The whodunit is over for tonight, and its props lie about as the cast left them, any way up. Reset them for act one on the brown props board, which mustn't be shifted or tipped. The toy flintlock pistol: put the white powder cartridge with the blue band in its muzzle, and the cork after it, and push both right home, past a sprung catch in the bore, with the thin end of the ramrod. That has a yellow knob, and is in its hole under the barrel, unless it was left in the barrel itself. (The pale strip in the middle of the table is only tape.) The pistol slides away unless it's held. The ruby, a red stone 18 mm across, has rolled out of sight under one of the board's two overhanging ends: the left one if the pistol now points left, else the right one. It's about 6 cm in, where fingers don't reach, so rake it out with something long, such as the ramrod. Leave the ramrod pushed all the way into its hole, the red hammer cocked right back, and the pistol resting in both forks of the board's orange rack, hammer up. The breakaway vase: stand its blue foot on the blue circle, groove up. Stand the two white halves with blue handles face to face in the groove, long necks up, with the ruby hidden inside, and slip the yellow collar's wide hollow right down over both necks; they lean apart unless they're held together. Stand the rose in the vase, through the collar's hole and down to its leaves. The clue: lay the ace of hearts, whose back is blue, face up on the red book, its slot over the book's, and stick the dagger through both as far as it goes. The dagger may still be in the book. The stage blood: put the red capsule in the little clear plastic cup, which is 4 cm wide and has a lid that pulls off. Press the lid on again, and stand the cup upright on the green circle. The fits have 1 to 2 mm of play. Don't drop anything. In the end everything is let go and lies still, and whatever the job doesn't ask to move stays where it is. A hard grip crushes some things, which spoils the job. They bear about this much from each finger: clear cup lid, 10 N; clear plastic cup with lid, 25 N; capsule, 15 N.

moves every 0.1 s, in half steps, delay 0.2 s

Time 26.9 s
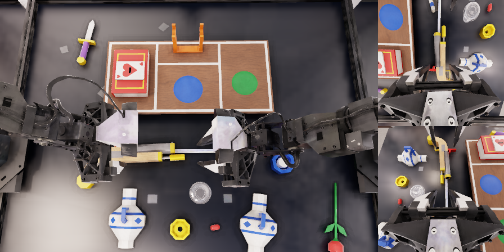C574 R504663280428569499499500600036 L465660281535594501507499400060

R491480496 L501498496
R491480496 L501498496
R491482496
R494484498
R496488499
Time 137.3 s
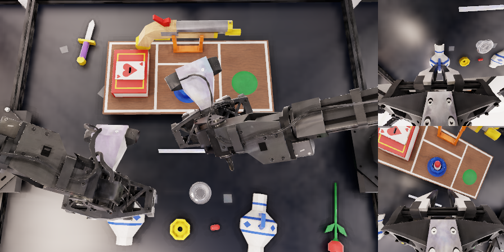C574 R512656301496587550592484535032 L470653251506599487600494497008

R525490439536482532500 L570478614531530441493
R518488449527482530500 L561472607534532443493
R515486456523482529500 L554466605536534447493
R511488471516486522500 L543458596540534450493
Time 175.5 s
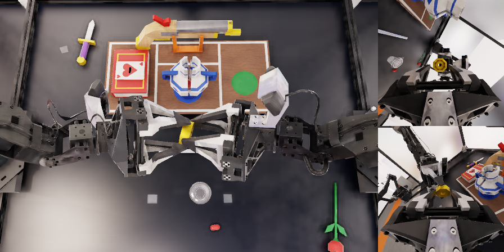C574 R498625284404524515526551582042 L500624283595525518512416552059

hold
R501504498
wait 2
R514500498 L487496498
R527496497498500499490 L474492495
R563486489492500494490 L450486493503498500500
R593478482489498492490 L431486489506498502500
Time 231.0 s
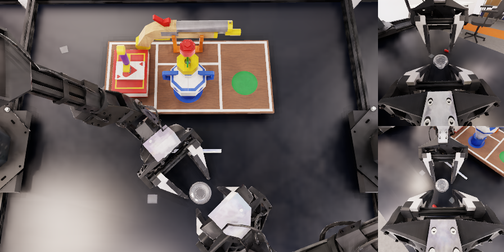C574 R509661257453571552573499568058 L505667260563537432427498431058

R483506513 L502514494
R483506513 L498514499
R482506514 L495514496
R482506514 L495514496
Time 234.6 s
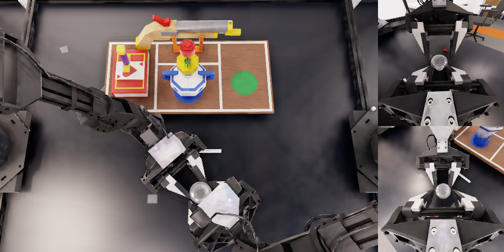C574 R506665260453571552574500567053 L506670258562538432427497432032

R500500500500500500493
R500498500500500500494
hold
hold
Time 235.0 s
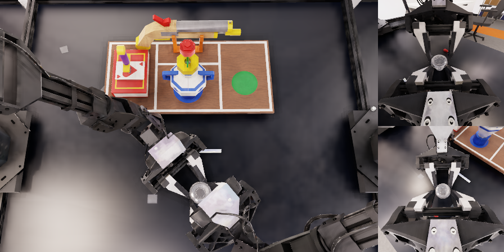C574 R506665260453571552574500567046 L506670258562538432427497432032

hold
R500500500500500500507
hold
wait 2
R500494500 L499502502
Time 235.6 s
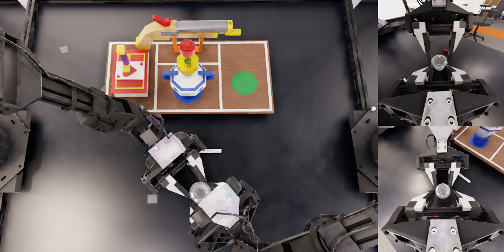C574 R506665260453571552575500567046 L506670258562538432427497432032

R500486500 L497504500
R500480500 L498504499
R500476500 L498504499
R497472500 L496506499
R496468499 L496508499
R496464499 L494510498
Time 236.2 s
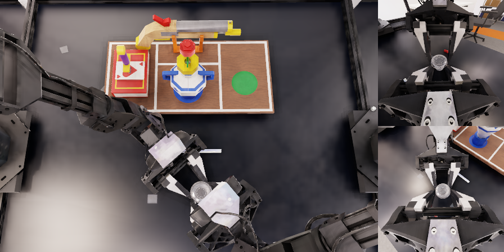C574 R506664261454572552575499567046 L507669258563537432427497431032

R494462501 L493510500
R493462500 L493512500
R496474499 L496508499
R500490500 L497506498
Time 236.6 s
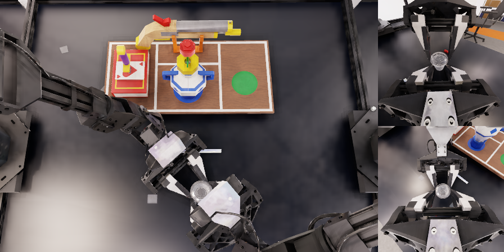C574 R506661261454571553575500566046 L506669258563537432427497431032

R500492500 L498504499
R498492499
R500496500
L499504502
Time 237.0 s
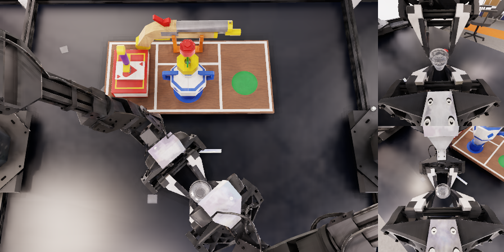C574 R506659261453571553575500566046 L506670258562538432427498432032

hold
L498504499
hold
R522498484 L498502499500500503527
R545496466 L500502500499500502527
R580496445497500498500 L499504502499500502518
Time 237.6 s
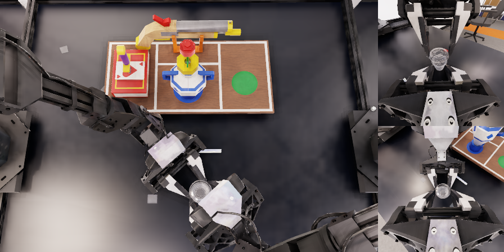C574 R506658261453571553575501566046 L506670258562537431427498432036

R604498433 L501502506
R619498436 L493494517
R626496444 L483484527
R631498457 L472456541
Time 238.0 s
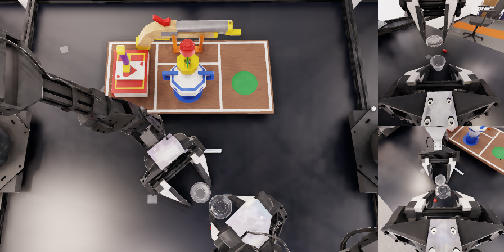C574 R518656252453572551575502566046 L506670257562537431426498433057

R634498470 L466424549
R626500484 L483406510494510508500
R618498492 L500400463486524519500
R602500503507500498500 L509414430489532529500
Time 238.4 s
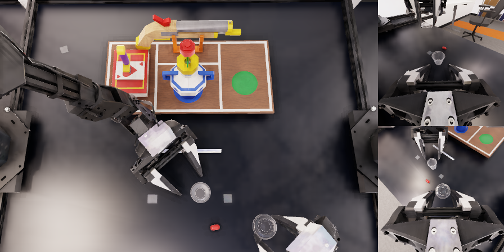C574 R539654243453572550575503566046 L500665263560540431427493432058

R588502508507500498500 L514422421493534532500
R568504513507500498500 L513436425502530538500
R551506515506500499500 L515444436508526540500
R531508513506502499500 L515454446516518542500
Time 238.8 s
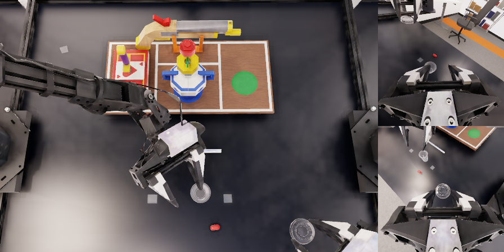C574 R555652242452572550574502567046 L499655254539546420423468444058

R518510513506502499500 L514464453524514542500
R510510510507502498500 L517478460532504544500
R507510510506502499500 L519486467538500543500
R508510509 L525492473544490538500
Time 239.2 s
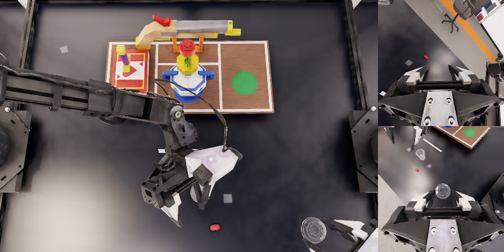C574 R559652242452572551574502567046 L500651245515562423433449446058

R507510508 L527494477548484536500
R507510508 L532494484551476528500
R505508506 L534498488553472522500
R502506504 L539500491554466515500
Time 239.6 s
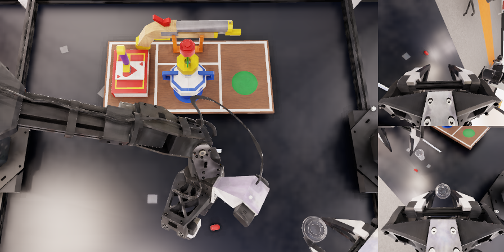C574 R560652243452571552575502566046 L503653241500582443456449426058

R500502503 L540500492554462510500
L539498491550462502500
L539498494547464497500
L535494493538470493500
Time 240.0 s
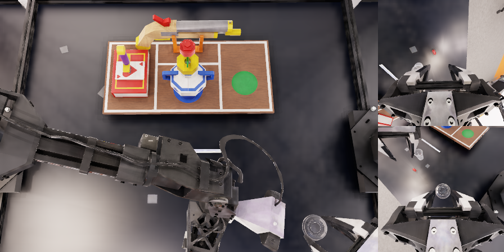C574 R560653243453571553575501566046 L507658240495596472483472406058

L534492495532472491500
L530484497523480489500
L525480496516484489500
L520476493508492489500
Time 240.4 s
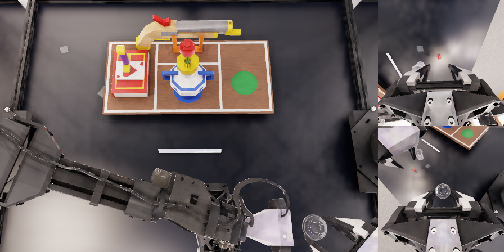C574 R560653243453571553575501566046 L511662240497600494503495400058

L516474492504498491500
L516472492502502491500
L516470492499502492500
L514470491499500492500
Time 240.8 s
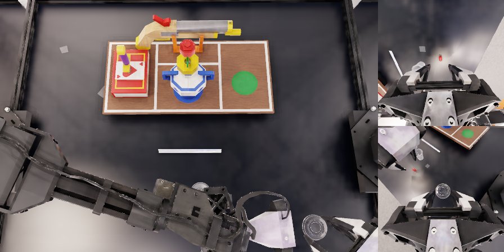C574 R560653243453571553575501566046 L512663241498600500508500400058

L513472492499500492500
L510476493499502494500
L509478494
L507482498
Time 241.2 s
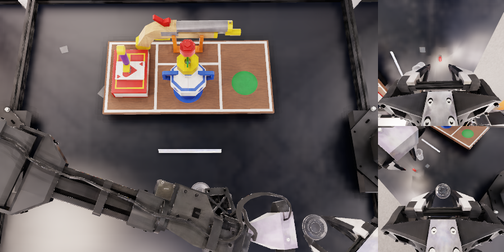C574 R560653243453571553575500566046 L513662240499600500508500400058

L503488500
L502490501
L502492501
L500494500
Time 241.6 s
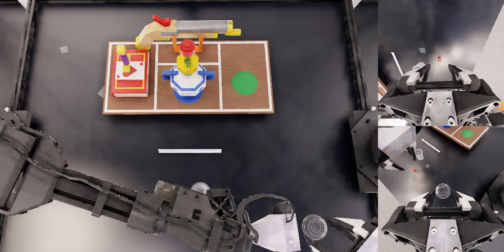C574 R560653243453571553575500566046 L514661240500600500508500400058

hold
hold
hold
hold
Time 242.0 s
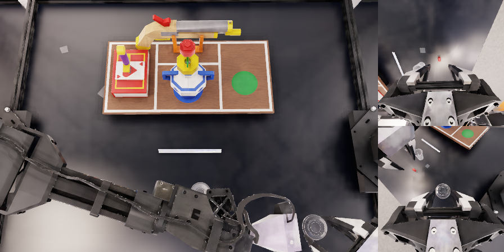C574 R560653243453571553575500566046 L514660240501600500508500400058

hold
L500520500500492500493
L500534503500486500493
L498542503500484500486
L495540504502490501486
L495542504500494503486
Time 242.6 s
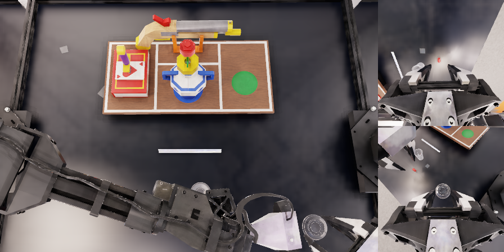C574 R560653243453571553575500566046 L515661239503600499512499401050

L494542505502496504486
L495542504502496504487
L492546504501498506492
L491548506502498507500
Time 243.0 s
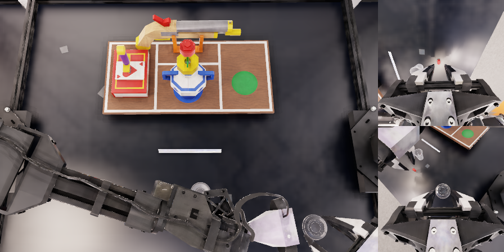C574 R560653243453571553575500566046 L515663239505600499515498401029

L489548504502498507500
L489546504502498507500
L489540504502498507500
L491536506502498507500
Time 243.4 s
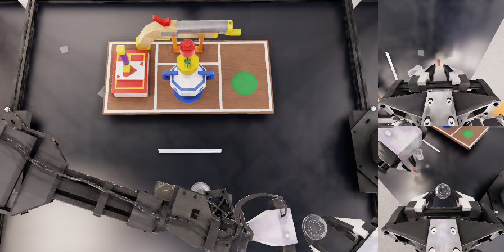C574 R560653243453571553575500566046 L515666239505600499516498401025

L491534506502498507500
L489532504501498506500
L489530504501498506500
L491528506501498506500
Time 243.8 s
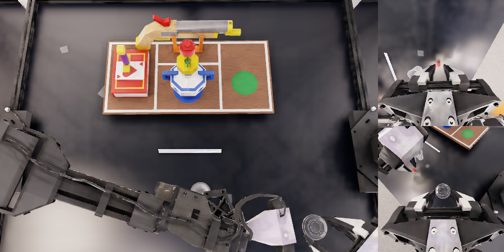C574 R560653243453571553575500566046 L515667239505600499516499401025

L494522505
L495516504
L498510503
hold
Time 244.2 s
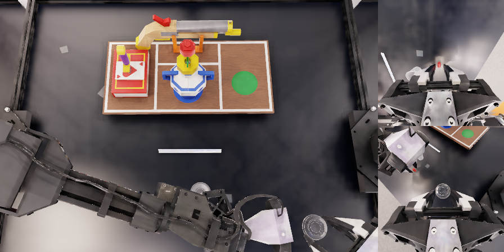C574 R560653243453571553575500566046 L514670240503600500516499401025

hold
hold
hold
L502500501500500500495
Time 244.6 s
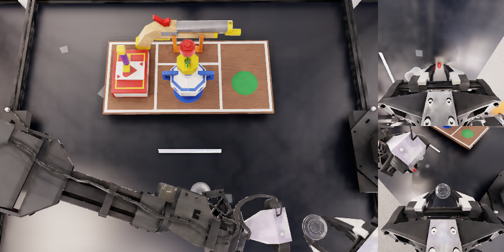C574 R560653243453571553575500566046 L514671240502600500516499401025

L500500503500500500495
L500498500500500500494
L500498500500500500494
L502498501500500500494
L502498501500500500494
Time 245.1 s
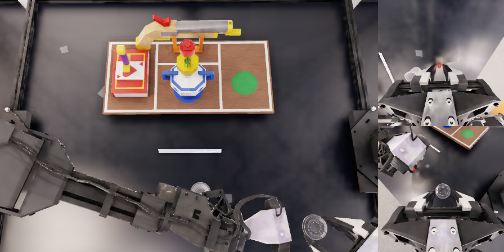C574 R560653243453571553575500566046 L514671240502600500516499401018

L500498500500500500495
hold
hold
hold
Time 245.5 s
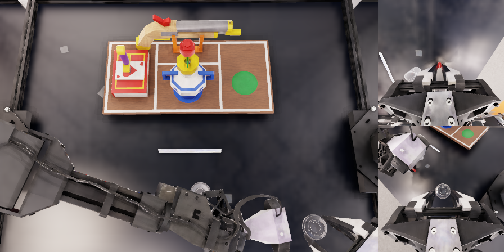C574 R560653243453571553575500566046 L514671240502600500516499401011

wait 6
L500482500
L500468500
L499440512500504500500
L500412520500506497500
L493402550498516493500
